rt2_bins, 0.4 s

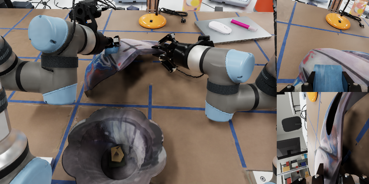R 507 -14 86, 67 66 -34, -33 -15 -93, 22. L 513 147 100, 78 -26 -57, -11 -95 28, 44. Camera -68 11 481, 68 5 -73, 6 -100 -1

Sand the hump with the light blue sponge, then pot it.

0 128 128 128 128 128 128 254 126 131 128 128 128 128 242
